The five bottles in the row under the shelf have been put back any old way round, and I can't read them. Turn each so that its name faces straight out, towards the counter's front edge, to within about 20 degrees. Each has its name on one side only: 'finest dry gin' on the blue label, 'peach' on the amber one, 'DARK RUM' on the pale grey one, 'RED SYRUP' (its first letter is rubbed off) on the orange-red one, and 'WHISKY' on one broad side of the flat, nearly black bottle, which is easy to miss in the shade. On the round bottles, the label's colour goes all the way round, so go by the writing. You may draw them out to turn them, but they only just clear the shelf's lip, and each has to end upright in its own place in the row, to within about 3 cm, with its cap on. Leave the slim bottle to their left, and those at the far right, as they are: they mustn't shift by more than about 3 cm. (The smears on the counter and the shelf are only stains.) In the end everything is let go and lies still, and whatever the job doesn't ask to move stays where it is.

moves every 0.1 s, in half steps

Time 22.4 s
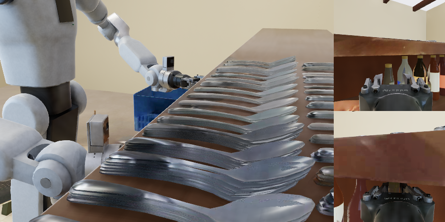C517 R532560377600492497497501400026e370546398 L538564528567492426426500433051e432523642

R493504485498484501490
R497504490500492500527
R500504492500498500527
R503502497500508500522
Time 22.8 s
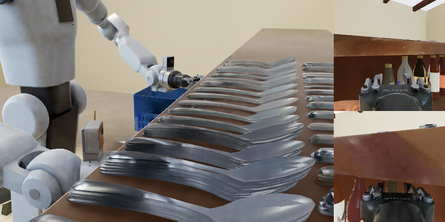C517 R532560374600492501501500400048e371545397 L538564528567492426426500433051e432523642

R506500500500516500506
R503502510500526500500
R500502508500534500500
R500500515502534499500
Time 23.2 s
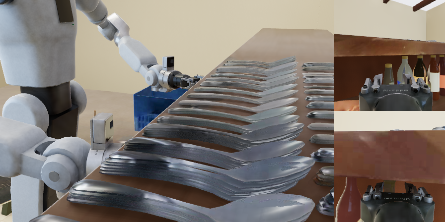C517 R532561372597492479479499402051e370549401 L538564528567492426426500433051e432523642

R500498513504534499500
R500500515504526499460e511540547
R500500515502518499460e511534541
R499498503502512499460
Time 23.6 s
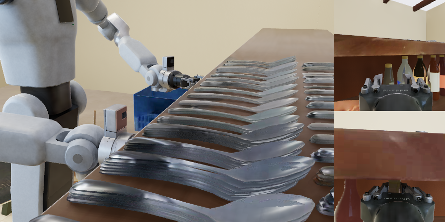C517 R532561374592492462462500408026e372555408 L538564528567492426426500433051e432523642

R500498500502504499475
R501494502500492500474
R501490502500484500474
R497490499499476498490
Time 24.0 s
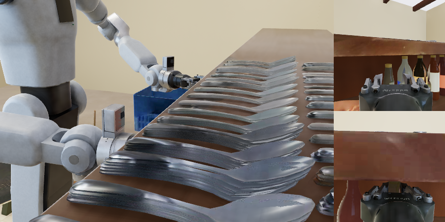C517 R533561375595493469469501405026e371553406 L538564528567492426426500433051e432523642

R499490496499468498490
R498492492497466499490
R499492490497466499490
R499492490499466498490
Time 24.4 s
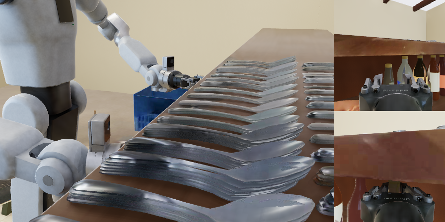C517 R532561377600493496496501400026e371547399 L538564528567492426426500433051e432523642

R500492487497468499490
R501492489497468499490
R501492489499468498490e546492488
R502492487499468498490e558494490
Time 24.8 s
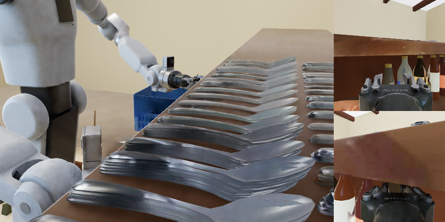C517 R532561378598493520520500402026e377544395 L538564528567492426426500433051e432523642

R504492486500468500490
R502496485500476500490
R500500485501484497490
R501500491501492497490
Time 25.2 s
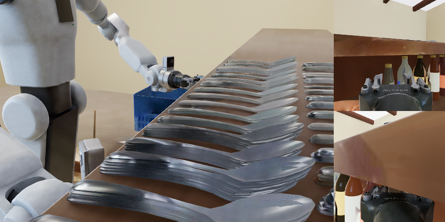C517 R531561377592492540540500408026e389542393 L538564528567492426426500433051e432523642

R504500492502500499526
R501500497500500500526
R500500500500500500522
R500500500500500500507
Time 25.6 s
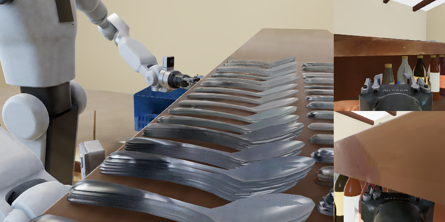C517 R531561376592492539540501408050e390542393 L538564528567492426426500433052e432523642

hold
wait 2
R484502495
R467504487500504500500
R447506485500508500500
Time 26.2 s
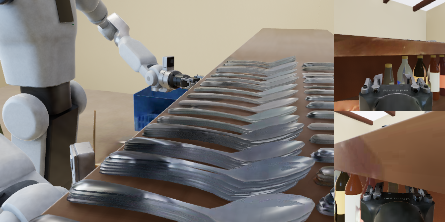C517 R527561375592492538538501407051e385542393 L538564528567492426426500433052e432523642

R437506494500506500500
R452506521500506500500
R473502542500506500500
R493498557500504500500
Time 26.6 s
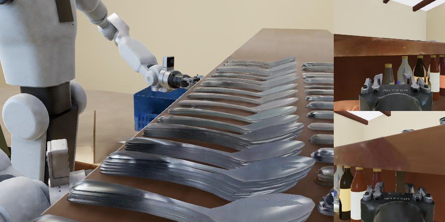C517 R519562379594492532532501405051e373542393 L538564528567492426426500433052e432523642

R505496551500506500500
R510496545499506498500e481516519
R511498543500506500500e485518519
R513496536502506499500
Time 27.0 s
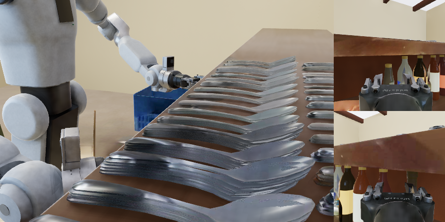C517 R522562387596492527527501404051e368544396 L538564528567492426426500433052e432523642

R513494536499504498500
R513498529500506500500
R511500530503506501500
R510502531500506500500
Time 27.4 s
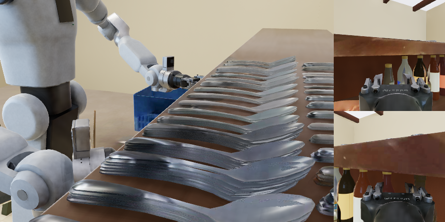C517 R525561392597492522522500402051e367545398 L538564528567492426426500433052e432523642

R508502527500506500500
R506502519
R505502515500502500500
R506502511500504500500
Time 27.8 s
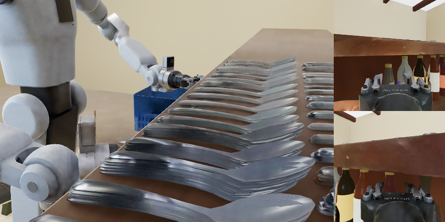C517 R526561394598492519519500402051e366547400 L538564528567492426426500433052e432523642

R505502515503504501500
R502504512
R502502514
R506502511500502500500
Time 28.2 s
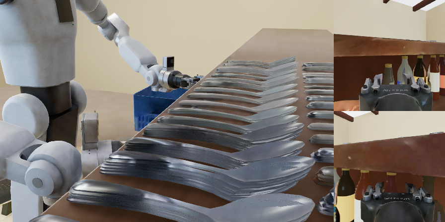C517 R527561396598492517517501401051e366547400 L538564528567492426426500433052e432523642

R506502513
R503502510
R499502504
hold
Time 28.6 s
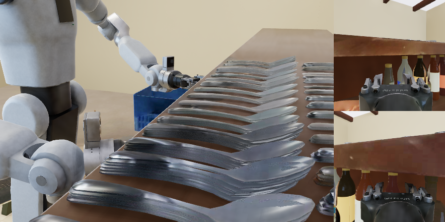C517 R527561397598492516516501401051e367548401 L538564528567492426426500433052e432523642

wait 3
R509502503
R518500505500496500500
R530498507500490500500
R535496504500490500500
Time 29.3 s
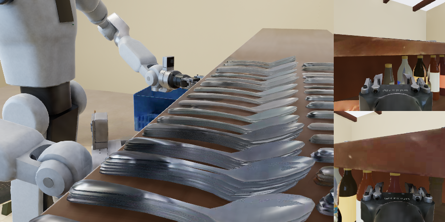C517 R531562399597492521521500402051e371549401 L538564528567492426426500433052e432523642

R532496502500490500500
R530498503500490500500
R528498502500490500500
R526498502500490500500
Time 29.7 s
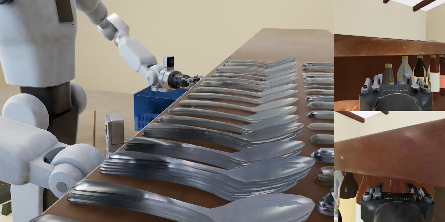C517 R536561400595492529529500404051e379549400 L538564528567492426426500433052e432523642

R523498501500490500500
R523498501502490499500
R521498500502492499460
R519498500500494500460
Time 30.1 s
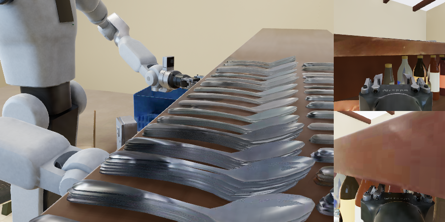C517 R540561401593492535535501406033e385549399 L538564528567492426426500433052e432523642

R513498500500498500460
R506498500500500500474
R502494499500508500474
R502490499500516500474
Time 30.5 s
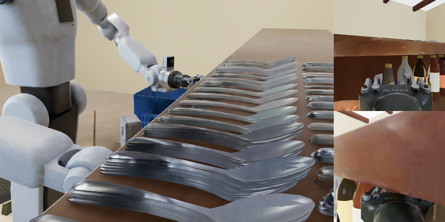C517 R542561401595493531531501405027e385550400 L538564528567492426426500433052e432523642

R498492501499526498490e464522524
R498492501499532498490e460528533
R499490503501534497490
R499490504501536497490
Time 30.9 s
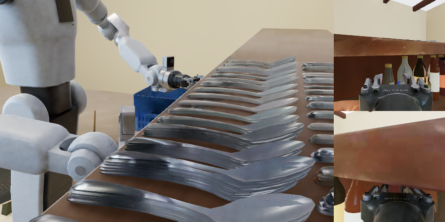C517 R542561399600493507507500400027e378554406 L538564528567492426426500433052e432523642

R499492504499536498490
R500492506499534498490
R501492504501534497490
R502492506501534497490
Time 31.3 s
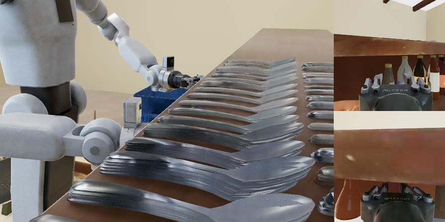C517 R542561398598493479479500402027e378561416 L538564528567492426426500433052e432523642

R502492506501536497490
R502492506501536497490e528538575
R502492506501534497490e537534577
R501492502503536497490
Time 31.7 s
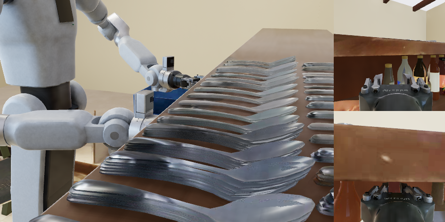C517 R542561397588492454453500412027e383568430 L538564528567492426426500433052e432523642

R503492501501536497490
R506492505501534497490
R505492503501536497490e563504535
R505492503499536498490e570496524
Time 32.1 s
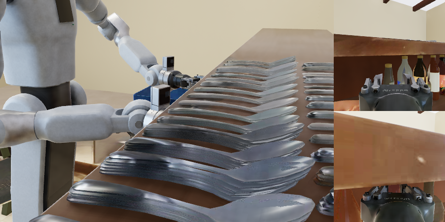C517 R540561396572492431430500428027e394570440 L538564528567492426426500433052e432523642

R507496510498524501490
R506500511500518500490
R502500508501510497490e527492485
R506500506501502497526e515488462
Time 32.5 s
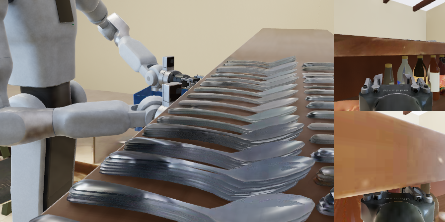C517 R540561397563492422422501437028e402569442 L538564528567492426426500433052e432523642

R508500504498498501526
R503498503498498501522
R502498499500500500507e502496487
Re503496489
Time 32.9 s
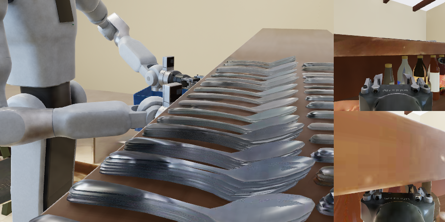C517 R541561397563492423423501437051e403569439 L538564528567492426426500433052e432523642

R503496501
hold
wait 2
R488502514
R477502528
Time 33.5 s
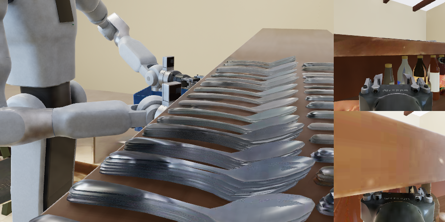C517 R540561399563492423422501437051e402569439 L538564528567492426426500433052e432523642

R469506549e477502493
R467508561500498500500e477502493
R474504565
R479504559
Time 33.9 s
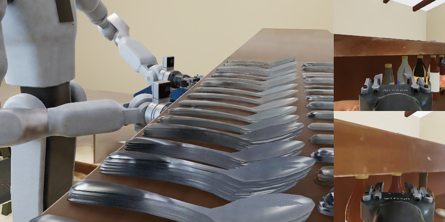C517 R534562408563491423423500437051e398569439 L538564528567492426426500433052e432523642

R488504556
R493504552501496502500e499502511
R499504549e504500507
R501500544
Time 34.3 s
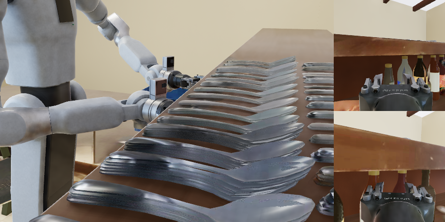C517 R532562419564492424424500435051e398570442 L538564528567492426426500433052e432523642

R506498540
R509500537
R510500532
R511500530502498499500
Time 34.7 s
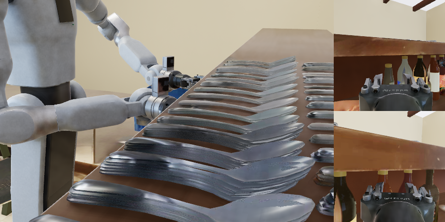C517 R534562426565492424424500435051e401570446 L538564528567492426426500433052e432523642

R512498526
R511498522
R507498515e515496493
R506500513e513496489
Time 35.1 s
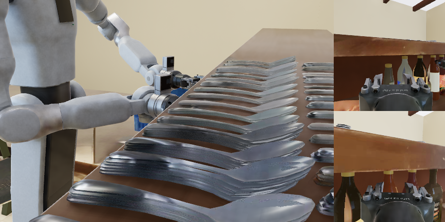C517 R535562430565493424424501435051e403570447 L538564528567492426426500433052e432523642

R509496510
R507500510500498500500
R505500509
R506500511
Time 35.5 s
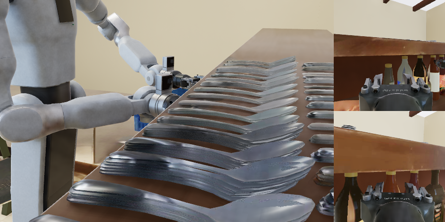C517 R536562431566492425425500434051e405570447 L538564528567492426426500433052e432523642

R508500512
R508498512
R504498507
R501498504
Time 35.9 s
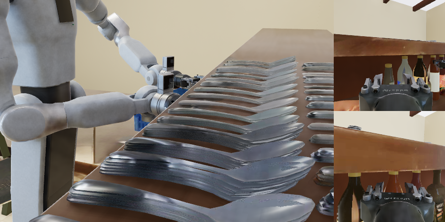C517 R538562433566492425425501434051e406569448 L538564528567492426426500433052e432523642

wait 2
R506498494500502500500
R513496488500504500500
R518496478500508500500
R521496473500512500500
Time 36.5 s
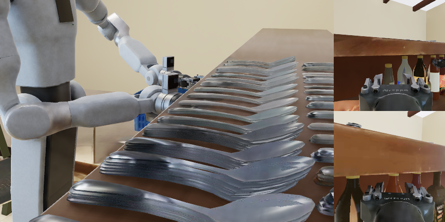C517 R540561430563492423422500437051e409569449 L538564528567492426426500433052e432523642

R521498473500512500500
R519498475500512500500
R516498476500512500500
R516496478500512500500
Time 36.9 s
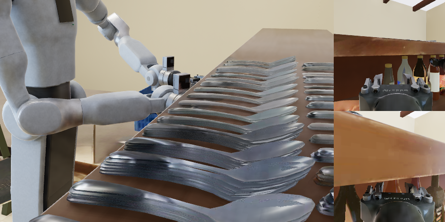C517 R544561425556492418417500444051e416566451 L538564528567492426426500433052e432523642

R515498481500512500500
R516498484500512500500
R515496489500508500460
R515492489499506498460
